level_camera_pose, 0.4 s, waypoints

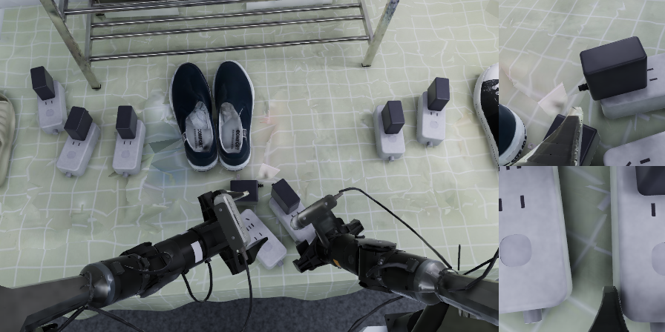R 119 825 196, -28 88 38, 83 2 56, 51. L 1 746 213, 70 52 49, 42 27 -87, 84. Camera 854, 0 92 39, 100 0 0
R530706299472588538583502556051 L500686303570552549542527413084

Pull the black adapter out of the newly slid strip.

R531706298474589538583500556048 L507690309574540554558502419084
